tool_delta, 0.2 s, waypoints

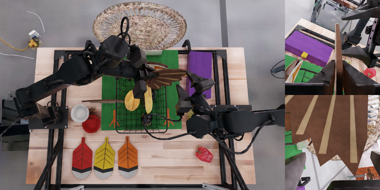R 151 577 132, -40 29 87, 19 -90 39, 79. L 45 543 146, 88 47 -1, 18 -35 -92, 6. Camera 920, 1 99 13, 100 -1 0

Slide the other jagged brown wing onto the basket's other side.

R500500485500500500501 L500500500500500500494
